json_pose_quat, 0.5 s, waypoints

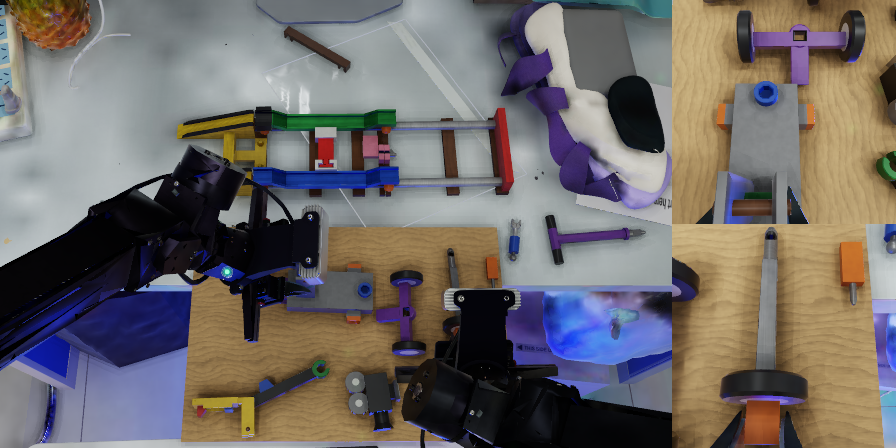R 177 -162 34, 66 -1 -75, -1 -100 0, 14. L 246 17 70, -4 -69 -72, -100 6 0, 22. Camera -5 -2 855, 37 -2 -93, -4 -100 1
{"right": {"position": [0.177, -0.162, 0.034], "rotation": [0.000, 0.936, -0.007, 0.352], "gripper": 0.014}, "left": {"position": [0.246, 0.017, 0.070], "rotation": [0.270, 0.636, -0.676, 0.256], "gripper": 0.022}}

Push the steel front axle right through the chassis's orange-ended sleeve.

{"right": {"position": [0.182, -0.160, 0.068], "rotation": [-0.003, 0.937, 0.012, 0.349], "gripper": 0.000}, "left": {"position": [0.246, 0.021, 0.109], "rotation": [0.262, 0.627, -0.687, 0.258], "gripper": 0.000}}
